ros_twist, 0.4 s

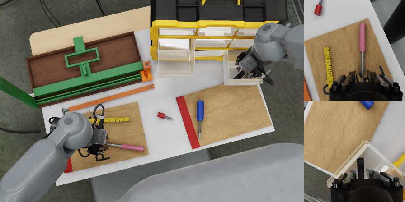R 373 -395 56, 0 0 -100, 87 50 0, 27. L 259 127 26, -7 -20 -98, -92 38 -1, 31. Camera 120 1 1197, 20 -5 -98, -25 -97 0

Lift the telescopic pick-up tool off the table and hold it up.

right_twist: {linear: {x: -0.004, y: 0.000, z: 0.122}, angular: {x: 0.00, y: 0.01, z: 0.00}}
right_gripper: {position: 0.028}
left_twist: {linear: {x: -0.001, y: -0.003, z: -0.010}, angular: {x: 0.01, y: 0.00, z: -0.01}}
left_gripper: {position: 0.000}
